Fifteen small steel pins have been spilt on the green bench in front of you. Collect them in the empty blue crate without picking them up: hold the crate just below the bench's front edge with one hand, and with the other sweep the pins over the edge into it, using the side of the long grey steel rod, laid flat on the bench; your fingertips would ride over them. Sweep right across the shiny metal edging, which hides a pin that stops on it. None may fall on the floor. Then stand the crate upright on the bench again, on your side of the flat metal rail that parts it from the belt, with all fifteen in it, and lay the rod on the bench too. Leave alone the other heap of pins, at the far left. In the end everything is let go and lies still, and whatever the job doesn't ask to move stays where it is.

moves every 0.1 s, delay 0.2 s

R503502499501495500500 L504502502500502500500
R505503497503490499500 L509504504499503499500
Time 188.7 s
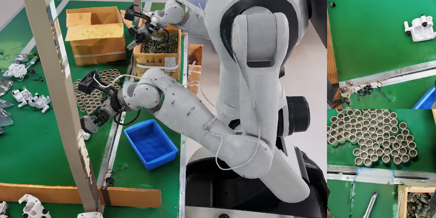C541 R458670562418558500499500600121e582665561 L441666438420557520527504596120e557650384

R508506499504487499495 L513506506499504498493
R509506498504485499494 L515506507499506498493
R511508499505484499493 L516507508499506498491
R511508498506483499495 L515506506499505499495
R512509498506483498494 L515506508499506499493
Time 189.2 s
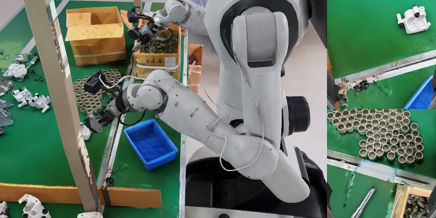C541 R462672558421559482474494596115e585663568 L447669441424559526535504594112e560649382

R511508498505483499500 L516507507499506498500
R510507498505483499494 L516506507499506498494
R511508499505483499500 L516506507499506499500
R511507498505482499494 L515506507499506499494
R511508498505482498500 L516507507499506498495
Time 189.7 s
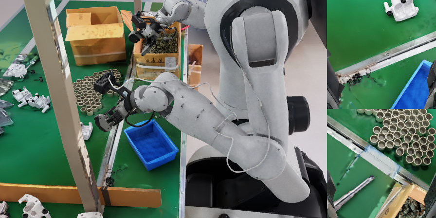C541 R467675555431562464444486582107e587658579 L455672445428561533544504590103e564646379

R510507498506482499495 L515507507499506499493
R510507497505482499500 L516507508499506499495
R510507496505482499494e493475533 L517507508499506498493
R509507497505482499500e492471536 L516507508499506498495
R512509498506482498494 L516507508499506498494
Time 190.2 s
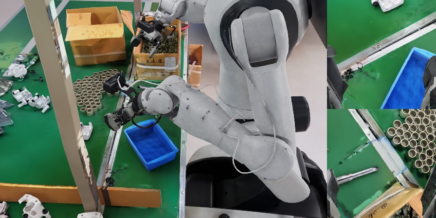C541 R473679553446567449421481558100e584651590 L463675449433564539553504584093e567644377

R511508497506482499500 L517507509499506498500
R510506496505482499495e485470527 L517507509499506498493
R510506496505482499500e481452538 L516507508499506498495
R512509500507482499494 L516507508499506499493
R512509499507482498495 L517507508499506499500
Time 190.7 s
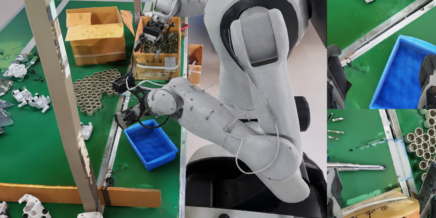C541 R479682550466572440406478527093e577637603 L470679452440566544562504579083e569641375

R511508498506481498494e471454520 L517508508499506498493
R510507500506481499500 L516507508499506498500
R509506501507482500494 L516506508499506498494
R509505501507481500500 L517507509499506498500
R508504500506481500494 L517507509500506498494
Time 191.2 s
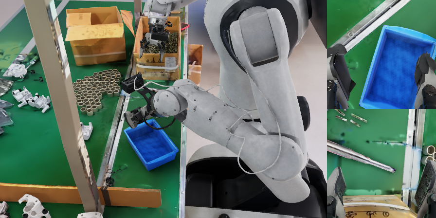C541 R485687547488579439402480493085e564616613 L478682456446569549569503572074e571639373

R508505500506481499500 L517507508500506498495
R508504498506481499495 L517507508499506499493
R507504498506482500500 L517507508499506499495
R508505497506482500494 L517507509499506498493
R510506497506481499495 L516507508499506498495
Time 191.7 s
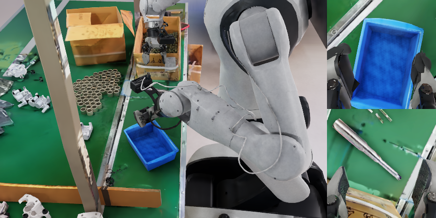C541 R491690545509584447410483459078e551605612 L486686460453571553576502564065e571637371

R510506496505481499494 L516506508499507498493
R510506496505482499500 L516506508499507498500
R510507496505482499494e474484487 L516506508499506499494
R510506496505482499500e472480485 L515506507499505499500
R506503500504489500500 L510504505500503499500
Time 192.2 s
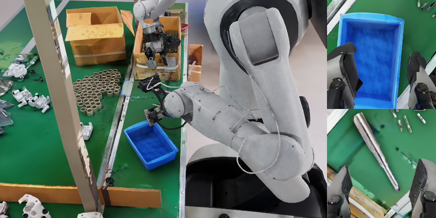C541 R497694543526588460429489431070e539600608 L493689464461573556583501556055e571636371

R505503499504489500500 L508503504500503499500
R508505498504486499500 L509504504499504499500
R506504497503489499500e479483484 L507503503499503499500
R505504499503491500494e481481484 L503502501
R504503502504490500494
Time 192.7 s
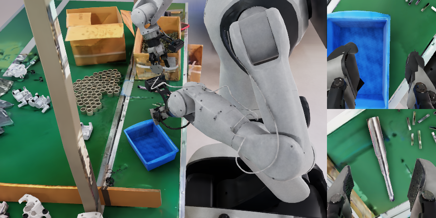C541 R501696541534590472446494416068e530594602 L498691466465574558586500551053e571636370

R505503499503489499500
R503502499502494499500
R503502499502494500500e488487486
R505503499502492500500e485485482
R504502500503492500500
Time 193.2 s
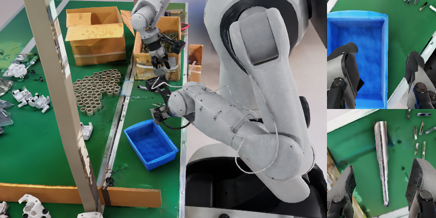C541 R503697541538590481458498409062e523589596 L498691466466574558586500551053e571636370

R502501501501497500500
hold
hold
hold
hold
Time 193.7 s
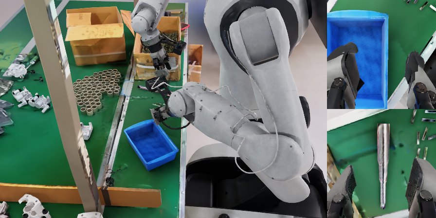C541 R504698541539591485464500407062e520586591 L498691466466574558586500551053e571636370

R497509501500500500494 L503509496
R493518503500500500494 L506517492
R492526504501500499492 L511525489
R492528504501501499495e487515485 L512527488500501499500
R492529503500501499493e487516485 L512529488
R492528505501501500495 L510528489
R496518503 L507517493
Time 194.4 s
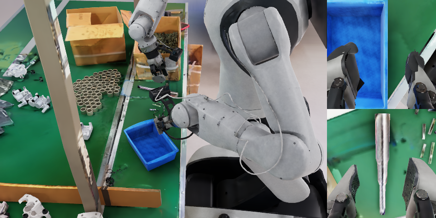C541 R499709543539591484464500407052e516592588 L502702462466574559587500550053e574633369

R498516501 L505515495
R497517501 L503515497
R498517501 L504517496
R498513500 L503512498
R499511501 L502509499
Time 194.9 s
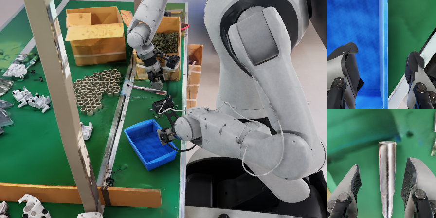C541 R497718544539591485463500407050e513598584 L504710458467574558587500550053e575633369

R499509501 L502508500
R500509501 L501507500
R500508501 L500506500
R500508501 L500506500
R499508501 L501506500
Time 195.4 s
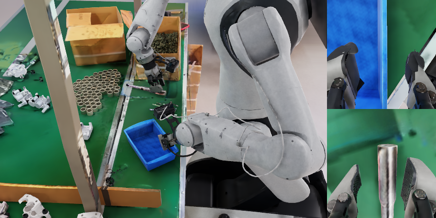C541 R497722544539591485463500407050e512601582 L505715457467574558587500550053e576634369

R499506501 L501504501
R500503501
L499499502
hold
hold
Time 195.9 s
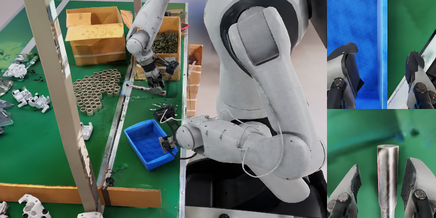C541 R497724544539591485463500407050e512603581 L505716457467574558587500550053e576634370

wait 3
R491501503
R482501505
R477500507
R480500509
R483501510
R487502510
R488501511
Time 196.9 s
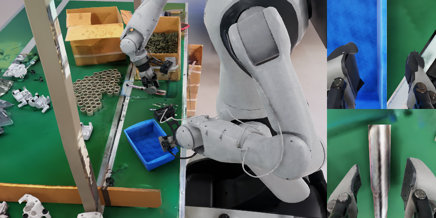C541 R490724544540590483464499407050e510605577 L505716457467574558587500550053e576634370

R489501511
R488501512
R489501513
R500500500500500500500
R500500500
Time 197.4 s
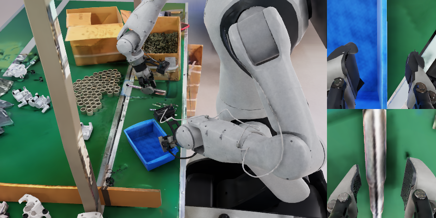C541 R487724544541590483464499407050e509606575 L505716457467574558587500550053e576634370

R507499499
R504499499
R502499499
hold
hold
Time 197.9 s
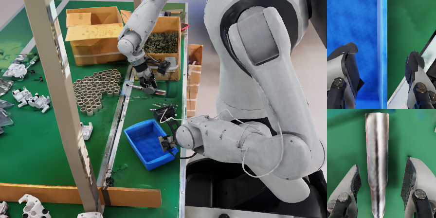C541 R488724544540590484464499407050e509606575 L505716457467574558587500550053e576634370

R497498501502500499500
R494498503505500498500
R492498504507500498500
R494499503507500498500
R495500503506500498500
R496500503505500498500
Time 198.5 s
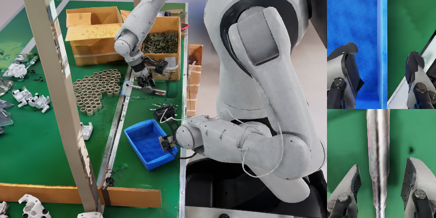C541 R485723546542590491463508407050e508606571 L505716457467574558587500550053e576634370

R496500503505500498500
R496499503506500498500
R498500501504499499500
hold
hold
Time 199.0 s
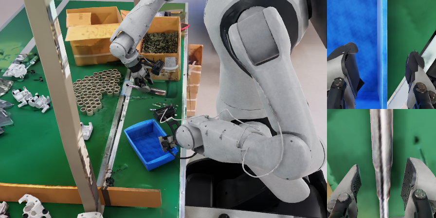C541 R483723547545589499463517409050e506608567 L505716457467574558587500550053e576634370

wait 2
R500502500
R500503500
R500504500
R501504500
R501504500
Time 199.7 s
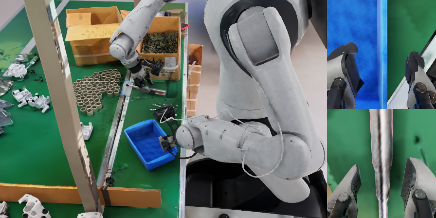C541 R483724547545589499464517408050e506609565 L505716457467574558587500550053e576634370

R500504499
R500504499
R500504500
R500500500
hold
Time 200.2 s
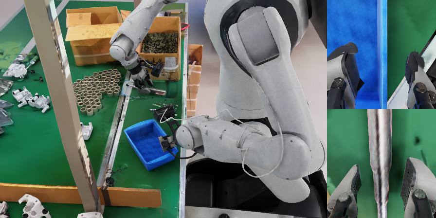C541 R483725547545589499464517409049e506610565 L505716457467574558587500550053e576634370

R500499500
hold
hold
R498498502
R497496502
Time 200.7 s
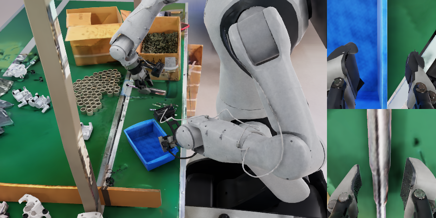C541 R483725547545589499464517408048e506610565 L505716457467574558587500550053e576634370

R498496502500501500460 L500500500500501500460
R499498501500501500460 L500500500500501500460
R500499501500501500463 L500501499500500500460
R500499500500500500480 L501501499500500500479
R500500499500500500480 L501501499500500500494
R500500499500500500480 L502501499
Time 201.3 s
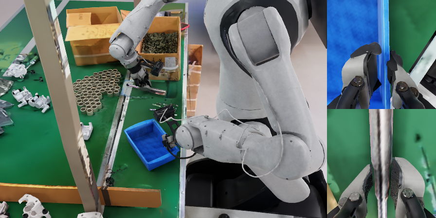C541 R483724548545589499464518409021e506609565 L504716458466573559587500550005e576634370

L502502499
L502502499
R500495500 L502496499
R500490500 L502490499
R499484500 L501482500
R498482500 L500478501
R498488500 L500484502
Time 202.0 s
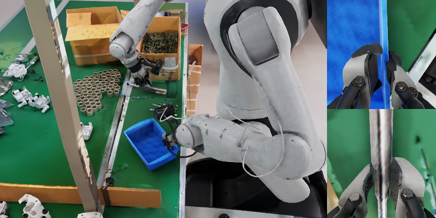C541 R484721548545589500464518409021e506607566 L505713457467574558587500550003e576633369

R498495500 L498492502
L498497501
L498497501
L498497501
L498497502
L498497502
L499498501
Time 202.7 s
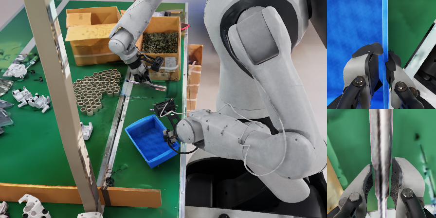C541 R483718548545589499464518409021e506604567 L505709457467574559587499550003e576630367

hold
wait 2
L507500491500505500498
L514499482500509500498
L523501476499511501498
L529502477498512502498
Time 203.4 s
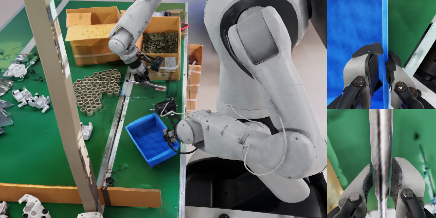C541 R483718548545589499464518409021e506604567 L507708454470573561590500544003e575626364

L535503480498511502498
L536502484499510502498
R499500495500505501490 L538502486499509502498
R498500491499510501490 L537502486498509503498
R497500487499515502490 L538502487498509503498
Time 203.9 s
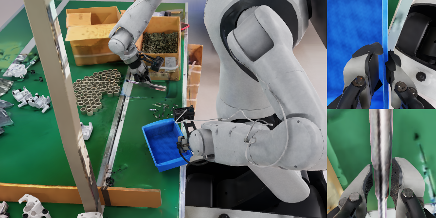C541 R483718547545589498461518410021e506603568 L522708445477573565596507527003e571610357

R498501485499518502490e503498509 L538502487499509503498
R499501483498519502490e503497509 L539502487499509503498
R498500485499519502490 L539502486498508503498
R497500486499519503490 L539503486498508502498
R498500483498519503490 L539502486499509502498
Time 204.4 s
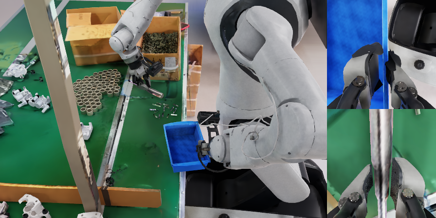C541 R481718539538591483434514426021e508603573 L539708440481572566598516511003e566599354

R500500482498519502490e504497509 L537505486499507502498
R499500482498518501490e502494505 L536508486499505500498
R498500486499517502490 L525520490500503498498e520512503
R498501486499519503490 L513531494501502498498e534526507
R499500484498519502490 L503537499502502498498
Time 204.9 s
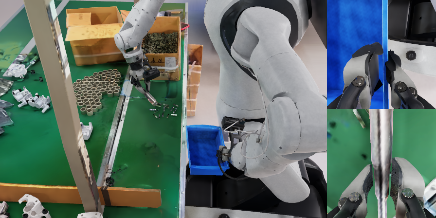C541 R479718531525592469412508453021e511603579 L555712434487572568598519500003e566598354

R500500482498518501490e502496505 L500537500503502498498
R499501483499518502490e502497504 L498537500502502499498
R499501485500518502490 L498538499502502499498
R500500485499518502490 L499537500502502498498
R500501483498518502490 L500538499502502498498
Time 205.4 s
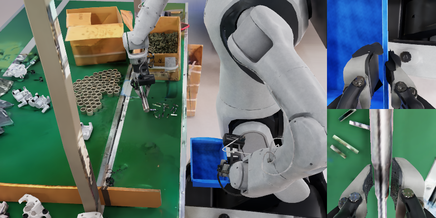C541 R477718523508592461401503487021e513602583 L556729434492569572599516495002e578613360

R501505486498513501490 L495533507502501497498
R502509489499509500490 L490530513501501496498
R502512494500504500490 L483517523501501496498
R503512495 L480508527500500495498
R501509497 L479502531500500494498
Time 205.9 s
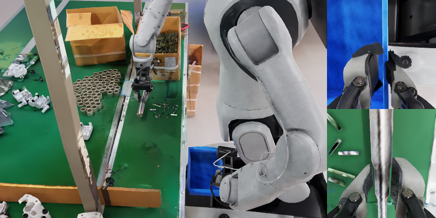C541 R476721517497591458400500509021e514605585 L553744438499568574599510492002e579629368

R500506499 L479499533501500495498
R500504499 L482499535501500496498
R501503499 L486500536500500496498
R501503499 L491499538500501496498
R501503499 L494498539501502497498
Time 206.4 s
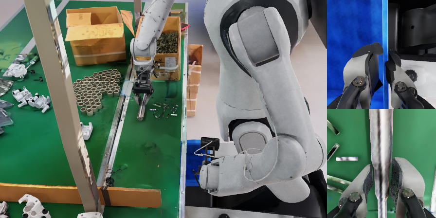C541 R476723517497591458400500508021e514607583 L544745453505569573600501492002e576638374

R501503499 L498498539501502498498
R501504499 L501499539
R501503500 L502498540501502498498
R502503500 L503498540501502497498e493515518
R502503501 L502499539501502498498e492515519
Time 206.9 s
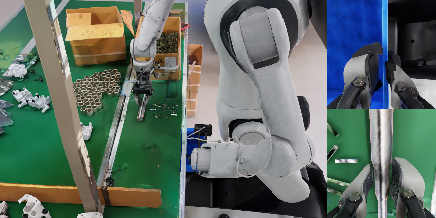C541 R476724516497590458400500508021e514607583 L543745471510568572599497489002e575647383

R502503501 L504501537
R502503501 L504500538500502498498
R502503501 L505500537500502498498
R502503501 L503499524
R502503501 L504500520e492506509
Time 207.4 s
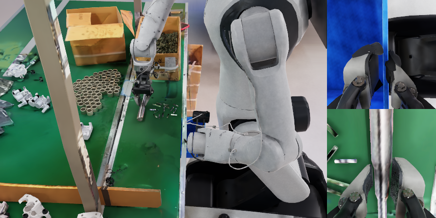C541 R476724516496590458400500508021e514607583 L543745489513568572599495487002e573653393

R502503501 L504502519500502499498e491506510
R502503501 L504500522
R502503501 L503500516
R502503501 L504500512499501499498
R502503501 L504501511
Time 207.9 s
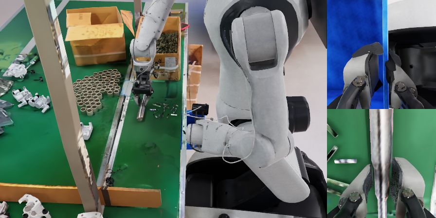C541 R476724516496590458400500508021e514608583 L544745498514567572599495485002e571657398

R502503501 L503500511e493503505
R502503501 L503500509e492502503
R503503501 L502501507500501499498
R503503501 L503502507
R502503501 L503500509
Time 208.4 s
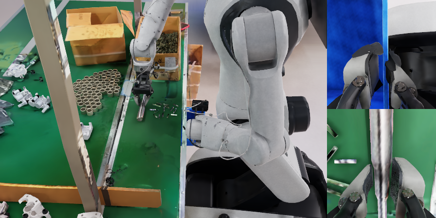C541 R475724516496590458400500508021e514608583 L544745502515568572599494485002e569658401

R502503501 L504499507
R503503501 L503500503
R503503501 L503501501
R503503501 L503501501
R502503501 L503500502
